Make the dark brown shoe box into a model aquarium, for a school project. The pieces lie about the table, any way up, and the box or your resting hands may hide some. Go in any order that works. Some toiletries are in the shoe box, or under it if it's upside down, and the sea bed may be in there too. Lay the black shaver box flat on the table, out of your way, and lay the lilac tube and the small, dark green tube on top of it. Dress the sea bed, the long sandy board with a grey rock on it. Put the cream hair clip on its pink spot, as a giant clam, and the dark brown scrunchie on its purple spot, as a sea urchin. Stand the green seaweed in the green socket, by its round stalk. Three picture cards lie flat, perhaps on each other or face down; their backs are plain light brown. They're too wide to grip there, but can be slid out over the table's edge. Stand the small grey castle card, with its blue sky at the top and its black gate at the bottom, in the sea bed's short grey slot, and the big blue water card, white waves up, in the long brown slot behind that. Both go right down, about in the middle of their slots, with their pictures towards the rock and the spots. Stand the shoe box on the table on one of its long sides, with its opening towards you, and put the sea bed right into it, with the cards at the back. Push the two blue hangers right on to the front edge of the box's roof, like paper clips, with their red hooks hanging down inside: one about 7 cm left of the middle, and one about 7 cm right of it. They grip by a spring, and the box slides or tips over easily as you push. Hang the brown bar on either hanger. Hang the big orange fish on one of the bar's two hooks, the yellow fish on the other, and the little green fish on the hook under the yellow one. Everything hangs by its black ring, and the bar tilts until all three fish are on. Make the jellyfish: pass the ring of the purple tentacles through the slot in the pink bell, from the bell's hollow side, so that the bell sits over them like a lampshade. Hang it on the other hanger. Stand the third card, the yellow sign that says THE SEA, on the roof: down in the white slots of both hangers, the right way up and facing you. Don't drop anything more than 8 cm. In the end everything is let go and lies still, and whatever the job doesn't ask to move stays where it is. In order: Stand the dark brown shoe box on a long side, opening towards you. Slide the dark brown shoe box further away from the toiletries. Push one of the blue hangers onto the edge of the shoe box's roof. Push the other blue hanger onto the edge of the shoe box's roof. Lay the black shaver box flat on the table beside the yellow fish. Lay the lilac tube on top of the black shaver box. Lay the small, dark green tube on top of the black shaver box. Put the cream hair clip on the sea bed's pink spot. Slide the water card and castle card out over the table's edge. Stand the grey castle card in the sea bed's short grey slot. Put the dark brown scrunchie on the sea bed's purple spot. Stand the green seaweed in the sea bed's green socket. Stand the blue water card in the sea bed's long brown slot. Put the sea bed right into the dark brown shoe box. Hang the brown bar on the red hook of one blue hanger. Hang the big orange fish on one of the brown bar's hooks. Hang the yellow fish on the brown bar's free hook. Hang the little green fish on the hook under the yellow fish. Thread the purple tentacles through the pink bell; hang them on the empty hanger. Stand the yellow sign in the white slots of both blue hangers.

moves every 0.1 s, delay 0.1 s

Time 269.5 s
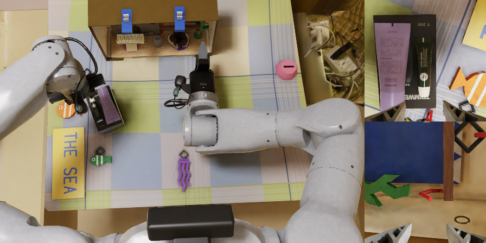C577 R511739358502517599502401517023e578686287 L432743321500600500407500463026e389659258

R515495499486499500540
R513493501490500500540
R513493501490501500525e506464509
R513496499488500500512e505459509
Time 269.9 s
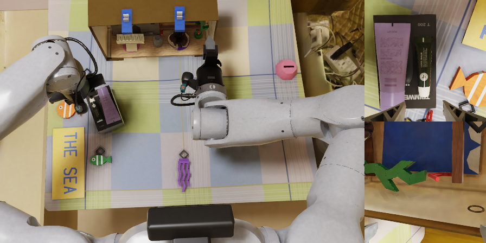C577 R516739356501536593502407536074e582674290 L432743321500600500407500463026e389659258

R511491503492499499500
R511493503492500500500
R511496501490500500500
R511495502491500500500e498462504
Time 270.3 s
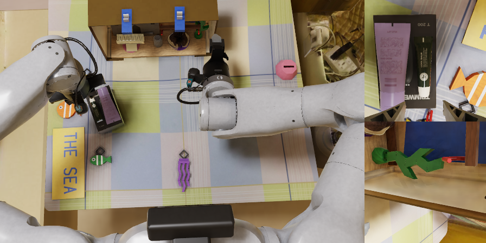C577 R520739356501551586501414551081e584661292 L432743321500600500407500463026e389659258

R510494502493500500500e494463505
R506492503495499499500
R505494502494500500500
R506497501494500500500e494474501
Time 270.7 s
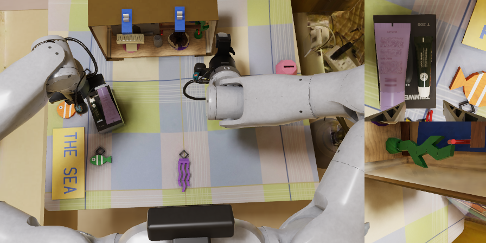C577 R523738356501561579501421561081e583649293 L432743321500600500407500463026e389659258

R507496502495500500500e492473501
R505495503496499499500
R504496503497500500500
R504497502497500500500
